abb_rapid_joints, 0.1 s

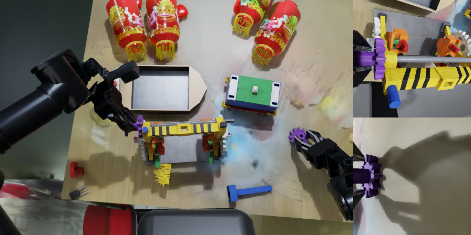R joints 21 -56 15 -91 141 -11 -14, 363 -389 36, 63 32 -71, -45 89 0, 41. L joints -64 45 -86 -87 39 45 -72, 378 153 175, -46 -51 -72, -82 -6 56, 23. Camera 155 20 1162, 24 0 -97, 0 -100 0
T_ROB_R: MoveAbsJ [20.8,-55.6,14.8,-91.4,141.1,-10.8,-13.9], vmax, fine, tool0;
T_ROB_R: g_MoveTo 41.1;
T_ROB_L: MoveAbsJ [-64.4,44.9,-86.0,-87.1,38.8,44.8,-72.4], vmax, fine, tool0;
T_ROB_L: g_MoveTo 22.7;

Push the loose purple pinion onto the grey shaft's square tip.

T_ROB_R: MoveAbsJ [19.4,-54.7,15.7,-90.4,141.8,-11.1,-14.1], vmax, fine, tool0;
T_ROB_R: g_MoveTo 42.0;
T_ROB_L: g_MoveTo 0.0;
